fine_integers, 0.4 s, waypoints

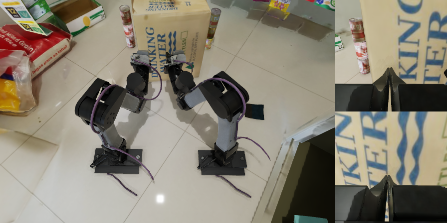R 423 22 210, 91 29 30, 30 -95 2, 0. L 411 122 225, 95 -3 30, -3 -100 -1, 0. Camera -199 28 856, 45 -1 -89, 1 -100 2
42334,2219,21007,-17049,-2827,-23344,0,41102,12245,22474,18509,-384,25140,0

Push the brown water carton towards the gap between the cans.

42318,3719,22507,-16240,-3010,-23303,0,41493,13049,23274,17898,-876,24962,0
